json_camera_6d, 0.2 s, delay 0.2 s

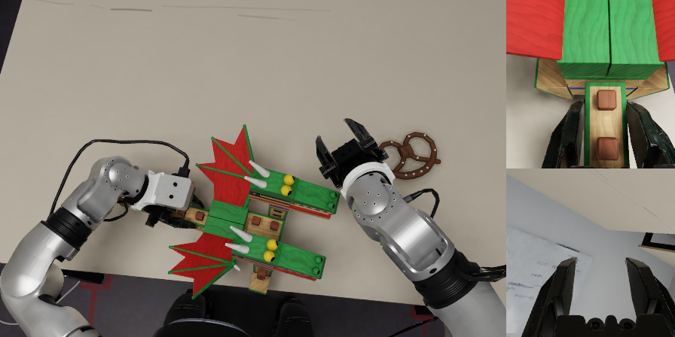R 115 -50 685, -22 -60 77, -82 54 19, 40. L -99 82 847, 67 41 61, -27 91 -32, 31. Camera 919, 0 -30 -95
{"right": {"position": [0.115, -0.050, 0.685], "rotation": [0.530, 0.586, 0.613, -0.819, 0.542, 0.190], "gripper": 0.040}, "left": {"position": [-0.099, 0.082, 0.847], "rotation": [0.688, -0.046, -0.725, -0.272, 0.909, -0.316], "gripper": 0.031}}

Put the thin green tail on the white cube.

{"right": {"position": [0.115, -0.050, 0.685], "rotation": [0.531, 0.586, 0.613, -0.819, 0.541, 0.192], "gripper": 0.040}, "left": {"position": [-0.101, 0.085, 0.853], "rotation": [0.699, -0.050, -0.713, -0.263, 0.910, -0.321], "gripper": 0.000}}
